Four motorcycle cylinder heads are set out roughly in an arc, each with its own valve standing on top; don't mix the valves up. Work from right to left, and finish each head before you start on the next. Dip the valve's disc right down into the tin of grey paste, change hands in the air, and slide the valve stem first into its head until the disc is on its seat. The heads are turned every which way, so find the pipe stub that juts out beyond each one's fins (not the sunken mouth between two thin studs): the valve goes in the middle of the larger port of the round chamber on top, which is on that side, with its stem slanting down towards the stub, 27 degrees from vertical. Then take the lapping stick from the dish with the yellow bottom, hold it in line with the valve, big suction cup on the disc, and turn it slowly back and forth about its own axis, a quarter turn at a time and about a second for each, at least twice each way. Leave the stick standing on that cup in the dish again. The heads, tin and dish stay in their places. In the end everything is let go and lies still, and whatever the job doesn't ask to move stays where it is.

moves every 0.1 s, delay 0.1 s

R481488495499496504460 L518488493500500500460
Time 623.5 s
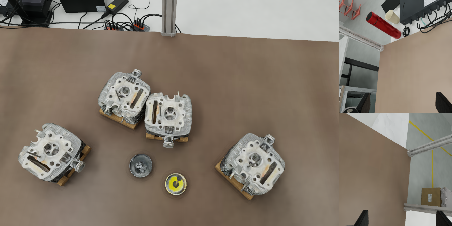C566 R718639360560569540573432507088 L285644379444564552575566499088

R462476490499491508460 L536476486500500500460
R444464485498487512460 L553464479500500500460
R433456481498485515490 L564456474
R426452479498483516471 L570452471500500500470
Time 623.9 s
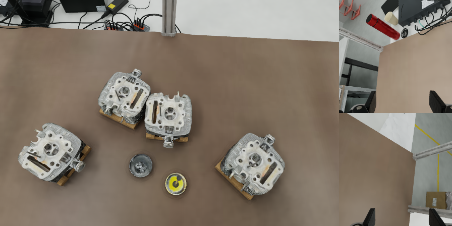C566 R709634358552573543577437513058 L294638376444564552575566499059

R442462483499487513486 L554463477500500500485
R441461482499486513500 L555462476
R439460482500486513500 L557461476
R433456480500484515500 L563457474
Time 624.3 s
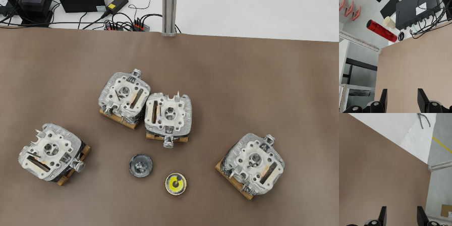C566 R694624354538579548582447523043 L309628370444564552575566499044

R427453479500483516500 L569453472
R443463483500487512500 L555462478
R441462483500486513500 L557461477
R439460482500486513500 L558460477
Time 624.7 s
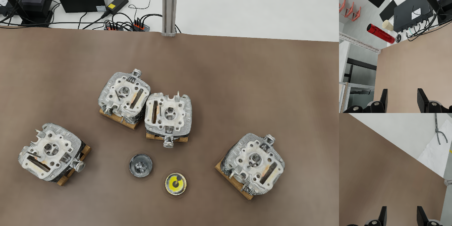C566 R679615350523583551584456533043 L322619365444564552575566499044

R433456480500484514500 L565456475
R427452479501483515500 L570452473
R442461484501486512500 L555462478
R440460484501486512500 L556461477
